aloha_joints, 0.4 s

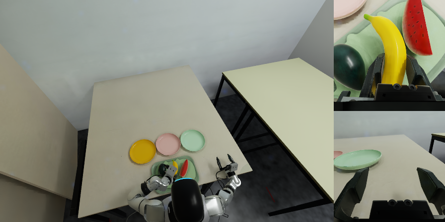R joints -11 -32 -36 63 31 -32 67, 310 -338 67, 98 19 11, 20 -98 -7, 82. L joints -30 43 -43 -42 -95 55 58, 230 21 65, 56 -43 -71, -61 -79 -1, 34. Camera -94 65 1091, 65 -3 -76, -8 -100 -3
[-0.523, 0.755, -0.755, -0.736, -1.664, 0.961, 1.013, 0.42, -0.200, -0.567, -0.623, 1.098, 0.539, -0.559, 1.169, 1.00]

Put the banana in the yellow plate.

[-0.618, 0.842, -0.658, -0.724, -1.863, 0.986, 1.016, 0.00, -0.200, -0.567, -0.623, 1.098, 0.539, -0.559, 1.169, 1.00]
